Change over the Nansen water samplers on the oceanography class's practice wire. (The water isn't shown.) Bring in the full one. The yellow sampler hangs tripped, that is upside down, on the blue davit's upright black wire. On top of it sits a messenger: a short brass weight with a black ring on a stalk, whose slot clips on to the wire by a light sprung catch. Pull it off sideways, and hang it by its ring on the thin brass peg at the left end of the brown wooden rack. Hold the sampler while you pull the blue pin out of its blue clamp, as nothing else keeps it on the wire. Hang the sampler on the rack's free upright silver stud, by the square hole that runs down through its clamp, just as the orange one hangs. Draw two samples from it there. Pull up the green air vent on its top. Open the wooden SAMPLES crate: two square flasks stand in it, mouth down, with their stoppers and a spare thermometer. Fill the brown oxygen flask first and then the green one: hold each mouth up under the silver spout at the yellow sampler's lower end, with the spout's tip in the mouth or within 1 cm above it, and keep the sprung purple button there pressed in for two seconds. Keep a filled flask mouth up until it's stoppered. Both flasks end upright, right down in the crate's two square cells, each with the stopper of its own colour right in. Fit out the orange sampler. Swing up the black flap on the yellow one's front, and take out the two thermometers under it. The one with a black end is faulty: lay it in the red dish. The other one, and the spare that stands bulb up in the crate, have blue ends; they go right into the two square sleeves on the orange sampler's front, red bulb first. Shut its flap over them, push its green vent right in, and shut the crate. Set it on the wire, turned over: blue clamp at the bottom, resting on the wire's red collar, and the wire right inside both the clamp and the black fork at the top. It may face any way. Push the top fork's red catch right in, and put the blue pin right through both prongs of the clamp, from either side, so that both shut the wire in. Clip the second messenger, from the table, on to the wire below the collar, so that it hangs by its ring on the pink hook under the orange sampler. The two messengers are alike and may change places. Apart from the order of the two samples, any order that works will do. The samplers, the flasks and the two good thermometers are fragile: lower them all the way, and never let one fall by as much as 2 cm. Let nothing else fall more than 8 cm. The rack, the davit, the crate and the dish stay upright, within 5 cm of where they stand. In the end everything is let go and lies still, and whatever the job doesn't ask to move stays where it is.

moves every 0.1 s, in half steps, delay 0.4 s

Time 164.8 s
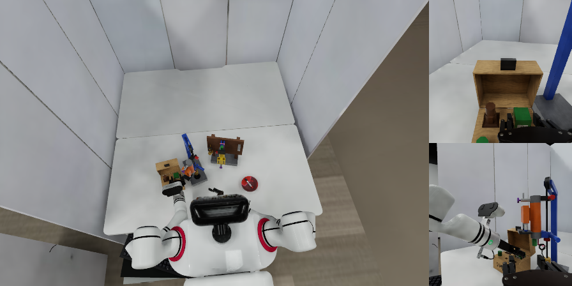C561 R485797341411500545545500589045e588754290 L440817373477549584596499526041e424755268

L504500504500500500477e496498511
L505500502500500500485e494498510
L500500500500500500490
L500500500500502500490
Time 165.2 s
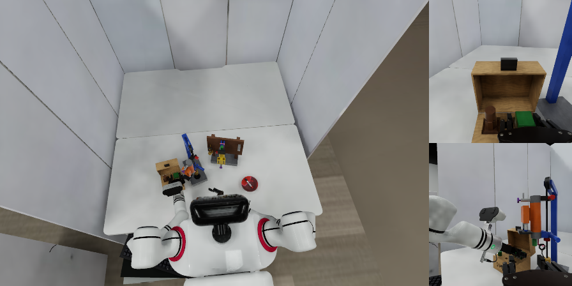C561 R485797341411500545545500589045e588754290 L439818376477546586597500526032e424756271

L500500500500500500490
R500500500516500492505
R500500500532500484505
R500502500559500470500
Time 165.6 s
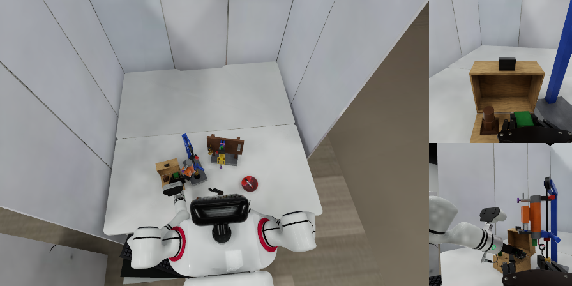C561 R485797341411500545545500589045e588754290 L439818376477546586597500526030e424756272

R500502500582500458500
R498502496588500453500 L500494500e488496511
R498502496590502452500 L500488500e484494513
R499502498591500454500 L499474503
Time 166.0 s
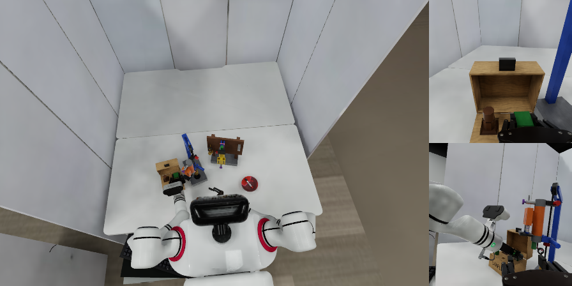C561 R485796342411499545544471585050e587755288 L439818376477546586597500526030e423755272

R498502496591500454500e498500501 L499464503
R498500496591500454500e502498504 L500454500
R501498502589500455500 L500450500
R503500501592500451500 L488452486497508499490
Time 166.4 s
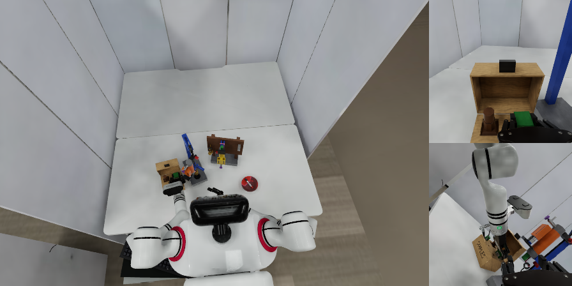C561 R484797341411500545518408534050e586755285 L439815376477546586597501526030e421755273

R498502496590500452500 L477456469495516498490
R499502498586500457500 L468466449491524500490
R500500500582500458500 L465474439489528501490
R500498500555500472500 L468486454492520502490
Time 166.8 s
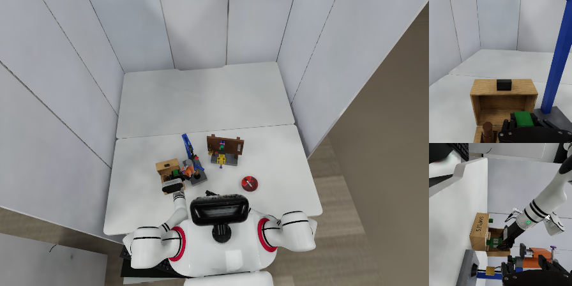C561 R485796341411500545483407466050e586756284 L440804375481547586598499522030e413750270

R500500500557500471500 L491488451495520498490
R500502500578500460500 L518486439495526491490
R500502500552500474500 L510492453496520496490e474454453
R497498499530500485500 L519498459497516495490e495476451
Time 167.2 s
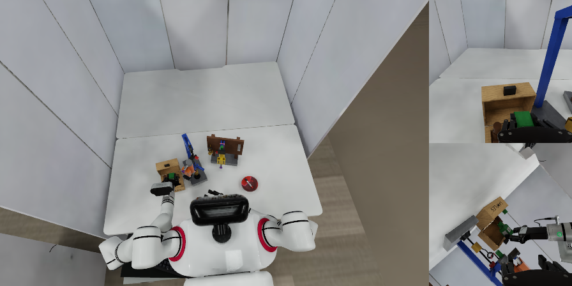C561 R484796341411500546464440429050e586756283 L435799366494551586600500507030e400740263

R499498498536500482500 L544496455502516486490
R500500500537500481500 L554496448502518486490
R502502499521500487500 L527500469500510496490
R491500505 L533498477501512493490
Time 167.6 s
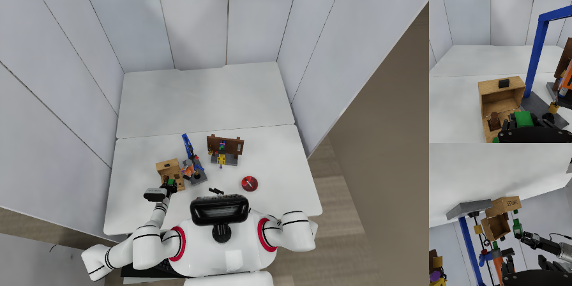C561 R484796341411500546455486412050e586756283 L441797356512552585599492491030e395731254

R484502508e497500530 L556492474503518487490
R480500510e496500536 L559494470502520490490
R482500514 L557490489500520491490
R481502512 L555490503501520493490
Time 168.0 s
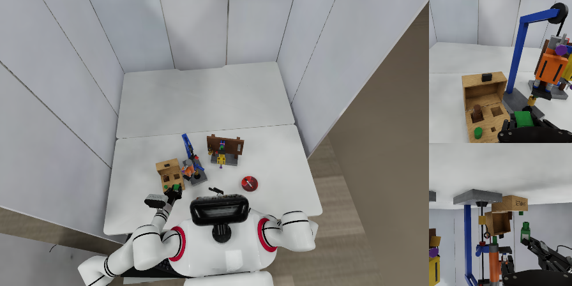C561 R484797342411500546454500411050e586756284 L448796350522550584597485483030e396729247

R479500508 L551488508501518493490
R483498511e491500527 L541490506502514495490
R490500507e497498529 L526494503500510496490
R498498505 L520494503501508497490
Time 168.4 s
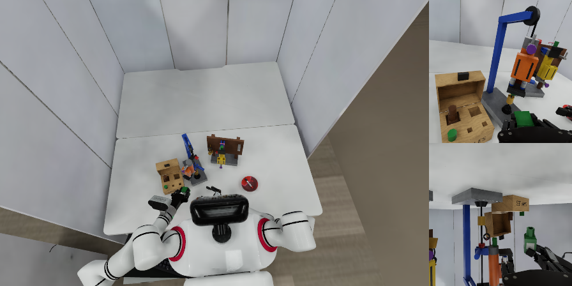C561 R480797344411500546454500411050e584756288 L461794347538547580592479468030e397729246

L519494506501508497490
L519494506501506497490
L516496505499506498490
L515496503
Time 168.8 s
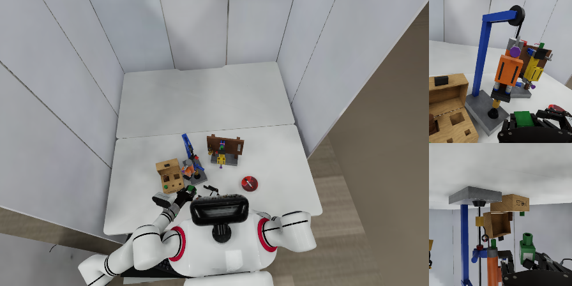C561 R478797345411500546454500411050e583756291 L467793348545545577589476462030e395730250

L511496504502504499490e502504504
L511496504e506506495
L510498502499504498490
L512498501
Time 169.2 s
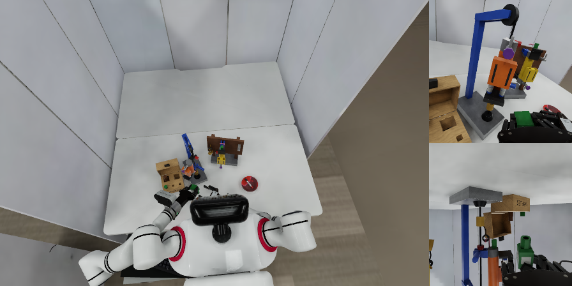C561 R478797345411501546454500411050e583756291 L470792349548545575588475459030e395730253

L507496501
hold
hold
hold
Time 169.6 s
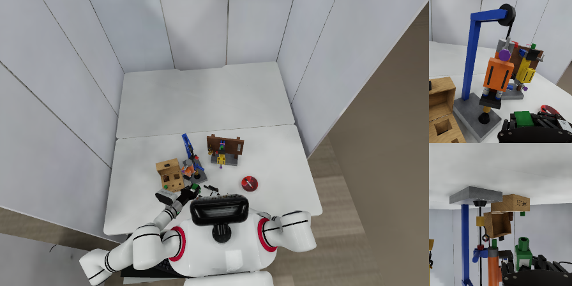C561 R478797345411500546454500411050e583756291 L472792349550544574586474457030e394731254

hold
R495500503 Le505502493
R489500505 Le505504493
R477500512
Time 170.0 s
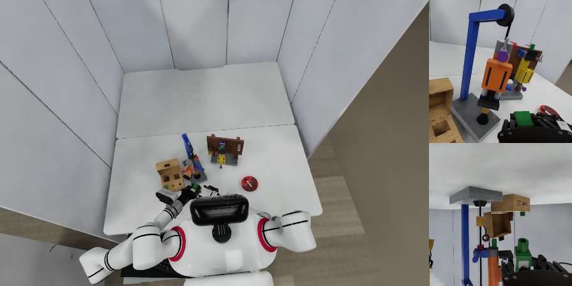C561 R478797345411500546454500411050e583756291 L472791349550544574586474457030e394731255

R468502516498500496500
R468500516
R475498513
R486500507497500499469
R495502503497500499469e499498512
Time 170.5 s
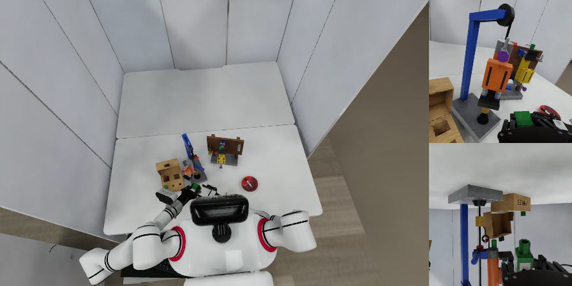C561 R474797347411501546454500411050e581756293 L472791349550545574586474457030e394731254

R501502502500500500480
R500502500500498500490
R500502500500500500490
R500504500499500498490
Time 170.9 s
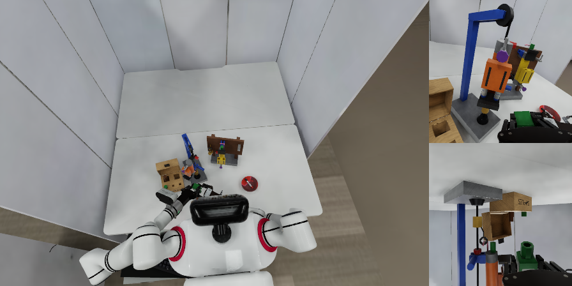C561 R471796348411502545455500411030e579757295 L472791349551545574586474457030e395731254

hold
hold
L498502501500502500515
L498502501500502500515
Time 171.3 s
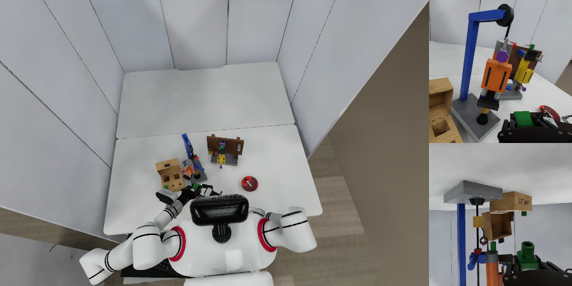C561 R471796348411502545455500411030e579756295 L472791349551544574586474457030e395731254

L500502500500500500511
R500496500
R500496500
R500496500
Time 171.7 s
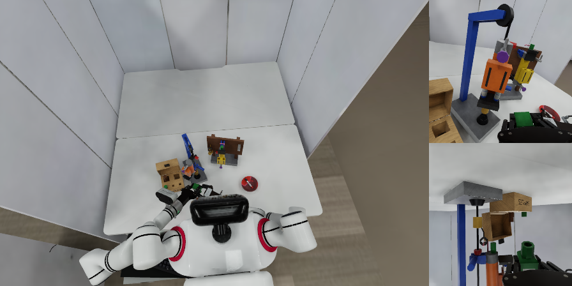C561 R471797348411503545455500411030e580756295 L472791349551544574586474456042e395731254

hold
L495500491
L491500482
L483500462
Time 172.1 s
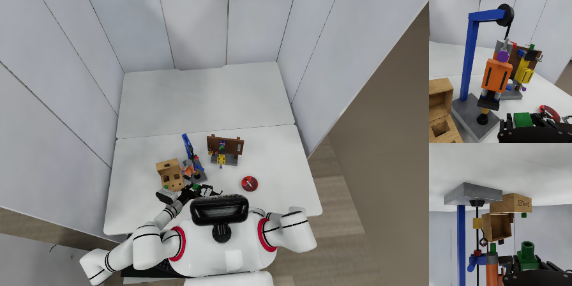C561 R471797348411503545455500411030e580756295 L472791349551544574586474456043e395731253

L476500447
R500500500484500508490 L475506441e601504381
R500500500468500516490 L478504444e587496411
R500500500441502530490 L488502468
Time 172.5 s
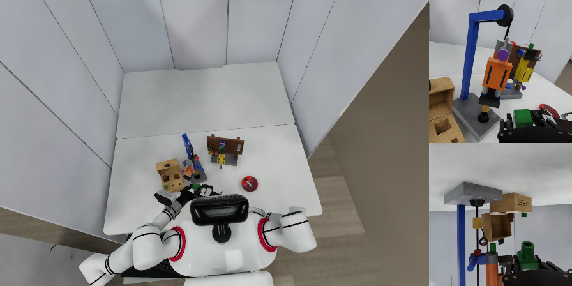C561 R471797348411503545455500411030e580756296 L470791346551544574586475455043e400731245

R501500502418502542490 L496500488
R498500501411502545490
R500498504411502545490e498500505
R499500503409502546490e497500499
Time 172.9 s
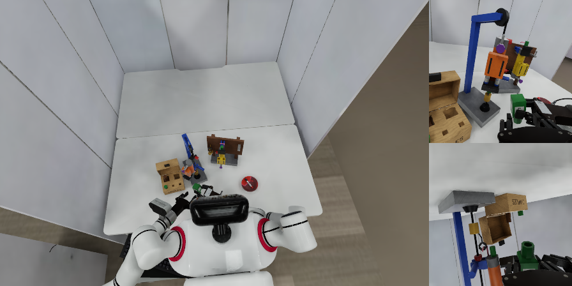C561 R471797348411503545456471415030e580756297 L466791336551545574586474456043e413731229

R499504498411502545490
R498500496409502546490
R498496501409502546490
R499498503409502546490
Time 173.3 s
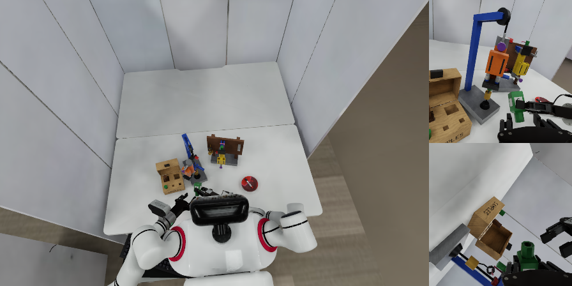C561 R471797348411503545480408466030e579755300 L466791336551545574586474456043e414731227

R499500503409502546490e499502494
R499498503409502546490e501504488
R498504496410500543490
R498502496409500546490
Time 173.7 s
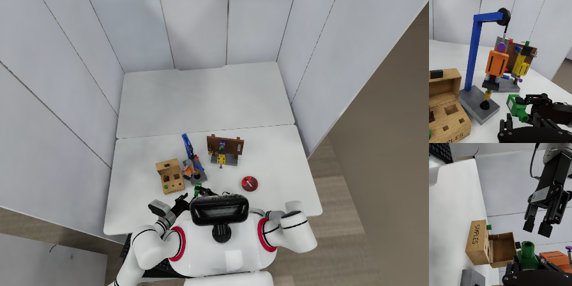C561 R471797348411503545511404527030e579755301 L466791336551544574586474456043e414731227

R501500502409502546490e499502498
R499500503425502538490e501504488
R498502496440502528490
R510510506466504513490
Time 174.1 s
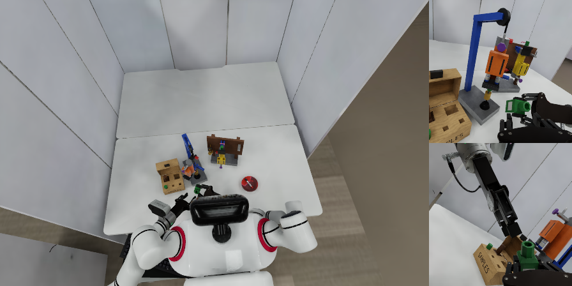C561 R471796348410502544538453579030e579755301 L466791336551544574586474456043e414731227

R526518520488506499490
R542530535495510494490 L508502507503500501460
R550534542494514492490e514504475 L516504514504500500460
R554534544494516492490e515504472 L521504519503500501469
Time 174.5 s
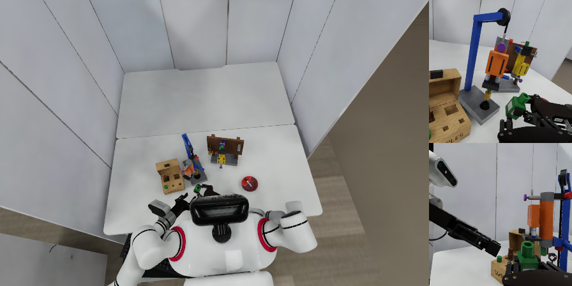C561 R472796349411502545545500589030e580755300 L466791336551544574586474456043e414731227

R531524520496508493490 L513502513503500501489e491508513
R531524522496508493490 L525502523506504504500
R542526535496512493490 L538510535505502502500
R557536545494514492490 L549506544511502504500e507544541
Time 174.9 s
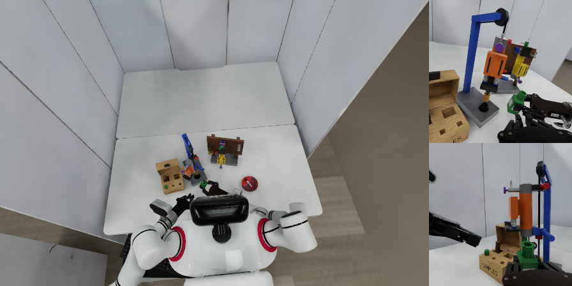C561 R482802357416509554554501584030e582754299 L469792339551543575586475456000e414734230

R537524528495508494490 L531502531508502503500e513530525
R535522529496508493490 L535504534507502501500
R540526536496512493490e503502492 L543510541511500504500
R555534546494516492490e501502493 L556508548513500504500
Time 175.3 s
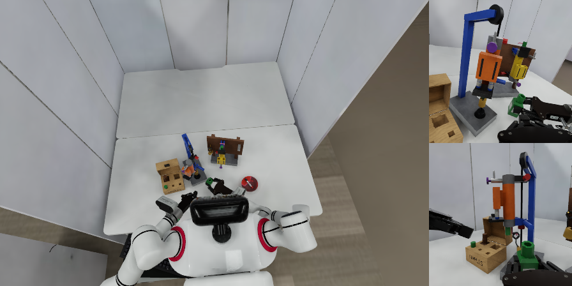C561 R489807363420513559560502580030e584754297 L475793344551541576586478454000e414738235

R532524524495508494490 L537504533507500501500
R531524525495508494490 L535506534508500503500
R543528536495512494490 L542516544512498505500
R552532545494514492490 L558514549515498503500e623542509
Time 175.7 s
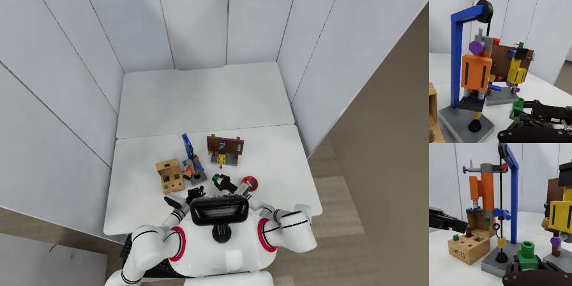C561 R498812371427519565567501575030e585754297 L484795352550536578586482453000e420746241

R521518537496508496490 L558514552516496501500e648534508
R495506530 L557514550511492495500
R481500521 L552512545510494497500
R488500515 L533508530507496496500
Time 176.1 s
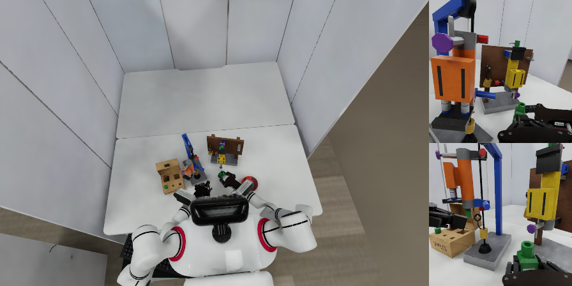C561 R507817378433525570572500569030e584754298 L492799360548532582587494451000e432752246

R488500513 L527512527504496498500
R489500510 L525514528504496498500
R488498508 L527512527
R492500506 L522512525501496497500e484510553
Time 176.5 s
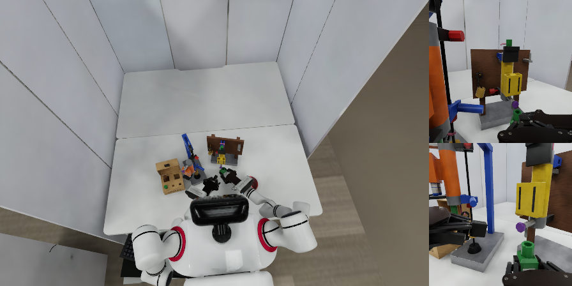C561 R505818382433525570573501569030e583754300 L499800367546526585588499453000e443756251

R495500507 L518510522
R494502505 L513508516500498496500
R496500504 L511502508
R496500502 L508500507
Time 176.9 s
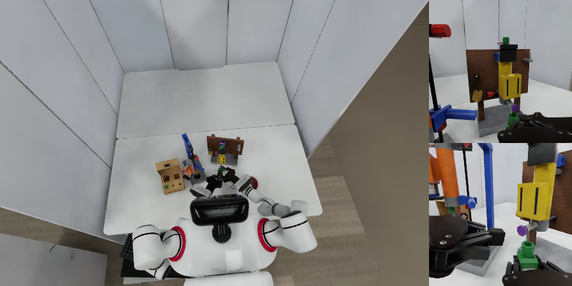C561 R503817384433525570573501569030e581754302 L503802372544524587589501455000e440758259

L505500509
L505500509
L503500510
L505500509
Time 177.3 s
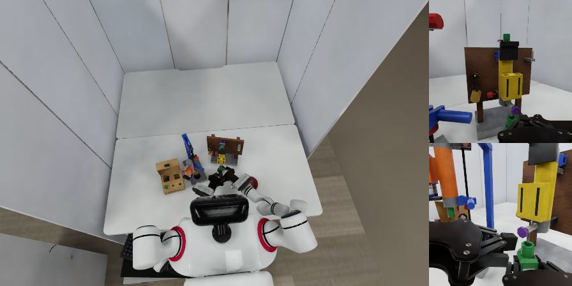C561 R503817384433525570573501569030e581754302 L504803374543523587590500456000e439759264

L503500505
hold
hold
hold
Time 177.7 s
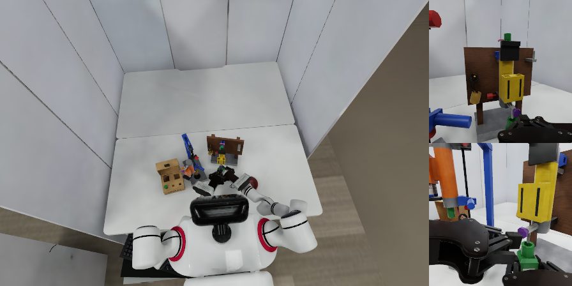C561 R503817384433525570573501569030e581754302 L505803376543523587590500456000e439759266

hold
hold
hold
hold
L499502503
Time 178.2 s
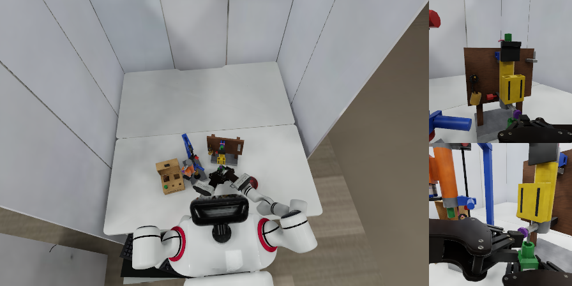C561 R503817384433525570573501569030e581754302 L505803376543523587590500455000e439759267

L500502504
L499500507
L499500512
L499500512
L501498511
L501498511
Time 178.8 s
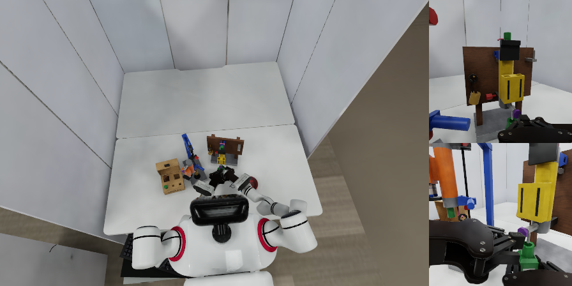C561 R503817384433525570573501569030e581754302 L505803377544523587589500455000e439759268

L499498507
L497498504
hold
hold
